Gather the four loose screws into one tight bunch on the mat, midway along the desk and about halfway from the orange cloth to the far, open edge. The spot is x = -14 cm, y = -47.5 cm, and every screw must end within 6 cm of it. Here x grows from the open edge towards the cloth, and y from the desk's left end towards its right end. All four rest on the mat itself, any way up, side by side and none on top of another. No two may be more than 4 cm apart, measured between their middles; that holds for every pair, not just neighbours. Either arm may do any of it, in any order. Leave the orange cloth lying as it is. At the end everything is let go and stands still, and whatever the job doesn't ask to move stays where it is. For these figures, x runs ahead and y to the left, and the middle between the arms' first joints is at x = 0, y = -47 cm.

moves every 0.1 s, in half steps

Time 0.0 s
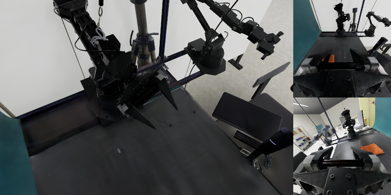C553 R508601311559505419424538447067 L544605233452522585587496550066

R511506505506496499500
R520512510512492500500
R547526526523482500495
R569534540535474500495
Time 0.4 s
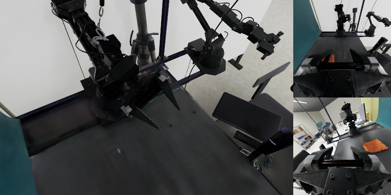C553 R512605314563513424427543447064 L544605233452522585587496550066

R586540559544468501493
R592542573549466504495
R589546588550466510493
R584546596551468512495
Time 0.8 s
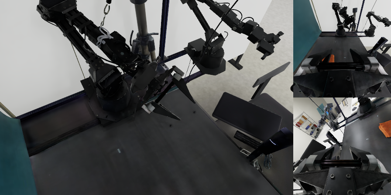C553 R525613325574533442435556449057 L544605233452522585587496550066

R573550610550470519492
R565550620549470523494
R553548631543470529492
R543546637544472532495
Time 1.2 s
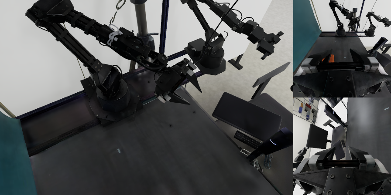C553 R537624348575561473434563459047 L544605233452522585587496550066

R523546646540474538492
R510544649536474541494
R489542653531476545492
R475538651525478548494
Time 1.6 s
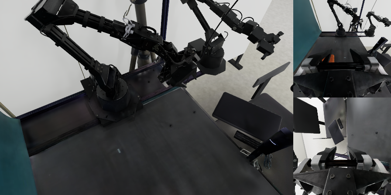C553 R537634373557582498423553464038 L544605233452522585587496550066

R455534646516480550491
R441532642512482554494
R424526632503484553500
R410522623495484553500
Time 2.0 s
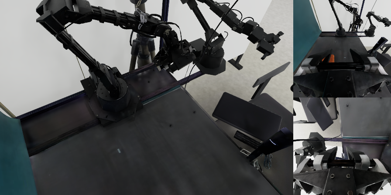C553 R526642397527596508413528460032 L544605233452522585587496550066

R404514608488484547500
R401510589483486543500
R422504562484490530500
R442498542487492520500
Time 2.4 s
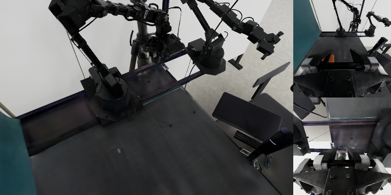C553 R511645412502600500412502453032 L544605233452522585587496550066

R470496522494494510500
R488494512497498505500
R497494505
R499492506
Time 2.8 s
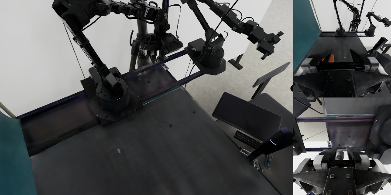C553 R508645413499600498412498452032 L544605233452522585587496550066

R499492506
R499492506
R498496503
hold
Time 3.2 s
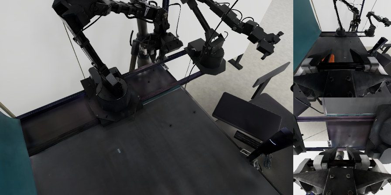C553 R508644414499600498412498452032 L544605233452522585587496550066

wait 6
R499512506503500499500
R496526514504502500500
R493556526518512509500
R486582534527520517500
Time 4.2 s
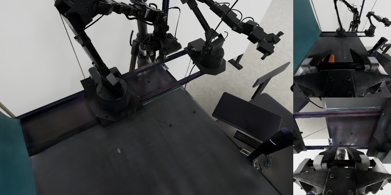C553 R507649418497600506411500455032 L544605233452522585587496550066

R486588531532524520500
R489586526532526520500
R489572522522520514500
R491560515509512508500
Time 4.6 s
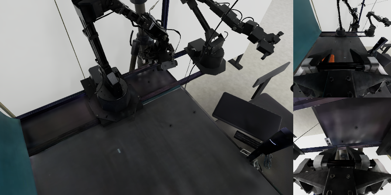C553 R507661424491597524406500466032 L544605233452522585587496550066

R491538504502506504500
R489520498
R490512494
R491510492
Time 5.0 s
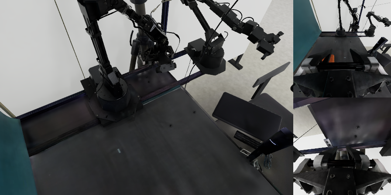C553 R507664425491596526405500468032 L544605233452522585587496550066

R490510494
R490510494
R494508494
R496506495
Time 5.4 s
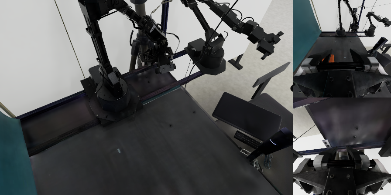C553 R506665424490596525406499467032 L544605233452522585587496550066

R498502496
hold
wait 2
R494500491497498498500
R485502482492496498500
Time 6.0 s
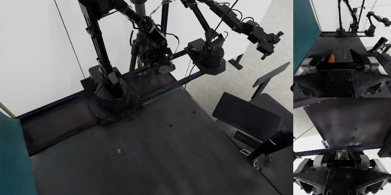C553 R505666423490597523406498466032 L544605233452522585587496550066

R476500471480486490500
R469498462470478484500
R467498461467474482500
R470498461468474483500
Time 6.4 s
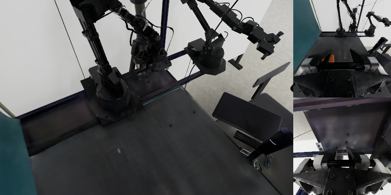C553 R499666417495600506410498457032 L544605233452522585587496550066

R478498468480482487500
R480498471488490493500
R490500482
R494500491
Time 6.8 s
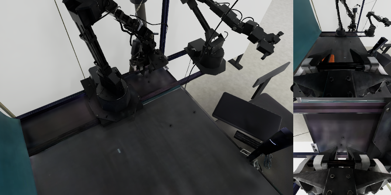C553 R496666413499600498413498451032 L544605233452522585587496550066

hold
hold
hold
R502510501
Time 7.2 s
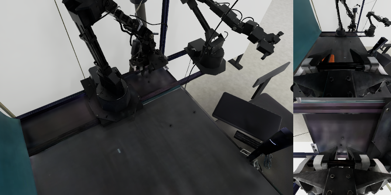C553 R496666413499600498413499451032 L544605233452522585587496550066

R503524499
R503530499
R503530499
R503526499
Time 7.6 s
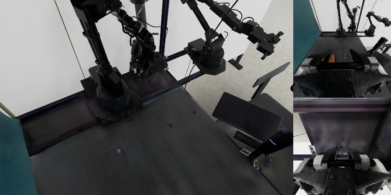C553 R497670413500600498413499451032 L544605233452522585587496550066

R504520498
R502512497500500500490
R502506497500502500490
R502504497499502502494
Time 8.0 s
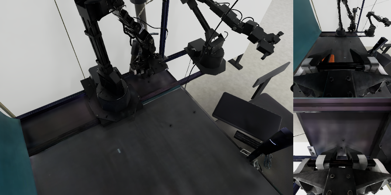C553 R497672413500600499413499451023 L544605233452522585587496550066

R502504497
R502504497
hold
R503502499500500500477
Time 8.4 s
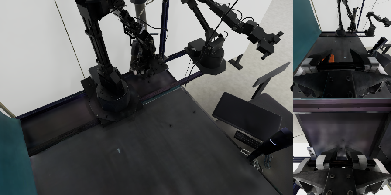C553 R497672413499600498413498451016 L544605233452522585587496550066

R502500501500500500477
R502500501500500500490
R500500500500500500494
R500500500500500500494
R502498501500500500494
R502490501
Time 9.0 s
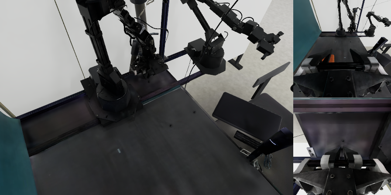C553 R497673412499600498413498451006 L544605233452522585587496550066

R500482500
R502456504
R502438504
R502452504
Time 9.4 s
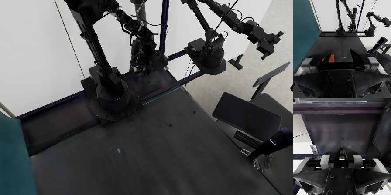C553 R496666412499600497413497452006 L544605233452522585587496550066

R502476504
R502492504
R504494505
R504494505
R504494505
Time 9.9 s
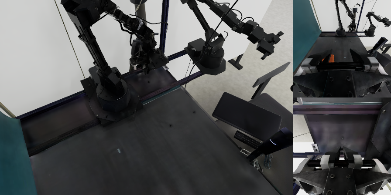C553 R497664412499600497413498452006 L544605233452522585587496550066

R501496503
R502498504
hold
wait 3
R507490488
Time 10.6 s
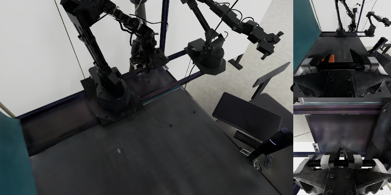C553 R497664413499600498413498452006 L544605233452522585587496550066

R514478478
R539468449
R557464422
R573476392
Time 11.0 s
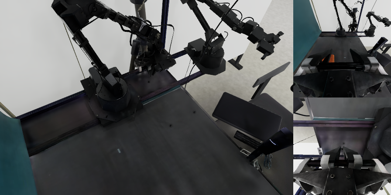C553 R504659403499600498413498450006 L544605233452522585587496550066

R578488377
R571496365
R565498359
R555500356
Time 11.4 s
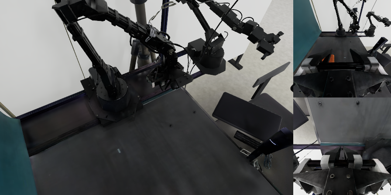C553 R516658379499600498413498450006 L544605233452522585587496550066

R551500355
R551500355
R552500354
R553500352
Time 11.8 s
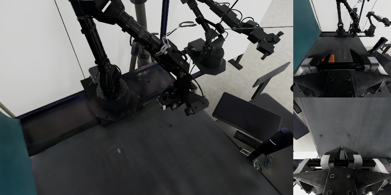C553 R525658353498600498413498451006 L544605233452522585587496550066

R551500351
R551498351
R553498352
R553498352
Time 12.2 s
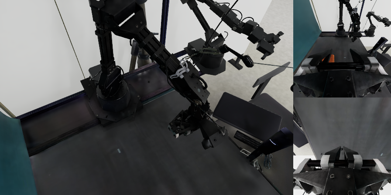C553 R534659326498600498413497451006 L544605233452522585587496550066

R551496351
R553496352
R552496349
R549514363
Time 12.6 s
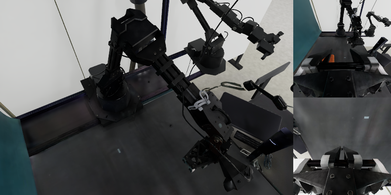C553 R542660301497600499413497451006 L544605233452522585587496550066

R545532377
R530544420
R519548453
R513536480
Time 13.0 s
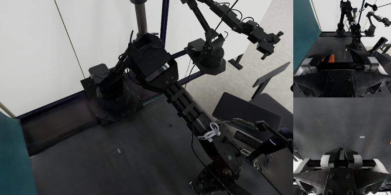C553 R546670288497600500412497452006 L544605233452522585587496550066

R509524489
R510510492
R506506494
R505506496
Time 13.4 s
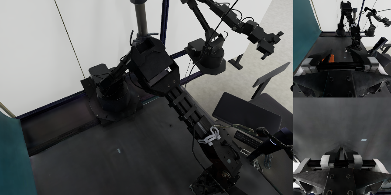C553 R547673287498600499412497452006 L544605233452522585587496550066

R504504498
R501506498
R503504499
R501506498
R500506500
R500506500
R500506500
R502504501
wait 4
R502504501
hold
R500504500501500498514
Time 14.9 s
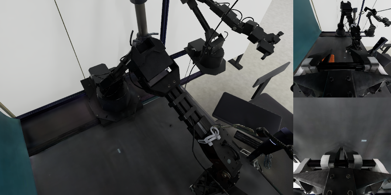C553 R547673287498600498412498452007 L544605233452522585587496550066

R500504500501500498507
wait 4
R502496501
R502488501
R500474504
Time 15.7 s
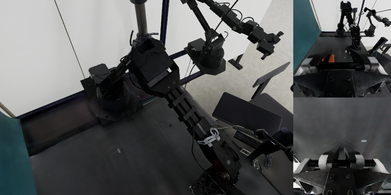C553 R546673287498600499412498452014 L544605233452522585587496550066

R501458506
R490442531
R478426555496498495500
R462434592494498494500
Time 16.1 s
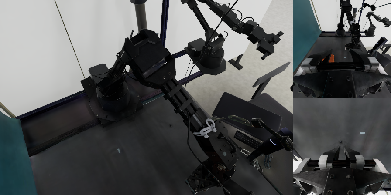C553 R542668293496600501412497452014 L544605233452522585587496550066

R453454619494498494500
R446472634496498495512
R441478638496500495512
R439484638498500496512
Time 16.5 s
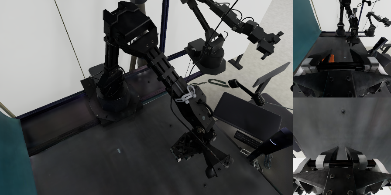C553 R532665316497600499412497452025 L544605233452522585587496550066

R439488638498498496506
R442498626
R446506615
R459510585
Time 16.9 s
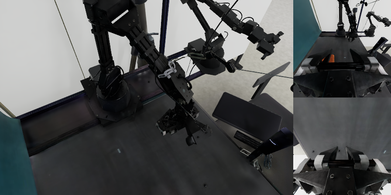C553 R522665337498600499413497451029 L544605233452522585587496550066

R471510562
R484506534
R492502516
R498500508
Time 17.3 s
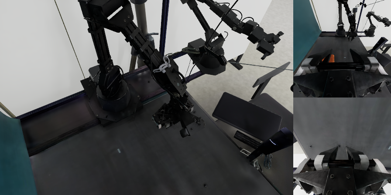C553 R520666342498600498413497451029 L544605233452522585587496550066

R499500506
R499498506
R499498506
R500498504
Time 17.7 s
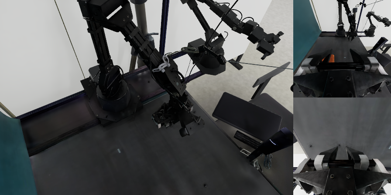C553 R520666343498600498413498451029 L544605233452522585587496550066

R499500502
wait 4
R505512503
R510524506
R510534506
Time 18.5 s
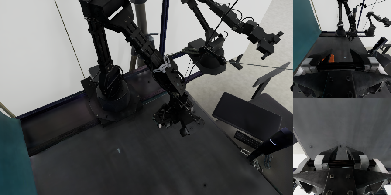C553 R521668343499600498413499451029 L544605233452522585587496550066

R507536507
R504530505
R501524503
R498514503501500503492
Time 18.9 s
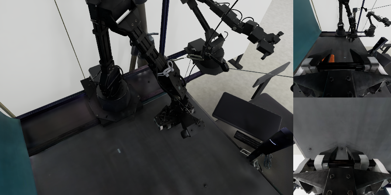C553 R522672344500600498413499451028 L544605233452522585587496550066

R496510502501500503492
R498506503502500501495
R496506502
R497506501
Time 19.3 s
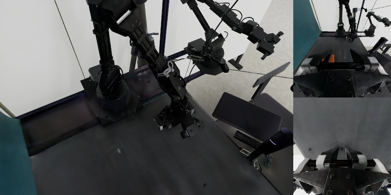C553 R522672344500600498413499451022 L544605233452522585587496550066

R496506500
R497504501499500502478
R498502499499500502478
R500500500500500500490
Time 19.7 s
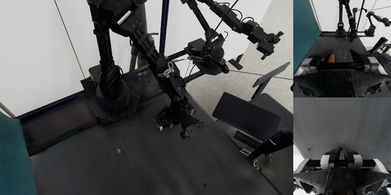C553 R522673344499600498413498451007 L544605233452522585587496550066

R500500500500500500494
R500500500500500500494
R500500500500500500494
R500492500
R500482500
R504468493
R512456484
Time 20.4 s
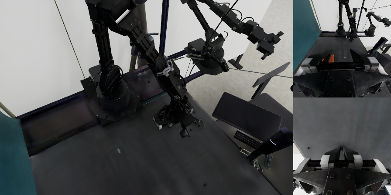C553 R521670344497600499413497451007 L544605233452522585587496550066

R515464483
R511478486
R509486489
R508488491
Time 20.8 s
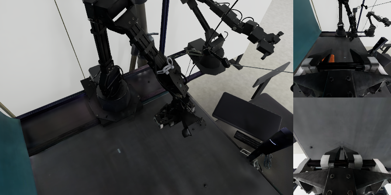C553 R521668344497600499413497451007 L544605233452522585587496550066

R510488492
R511490490
R504494493
R503496495
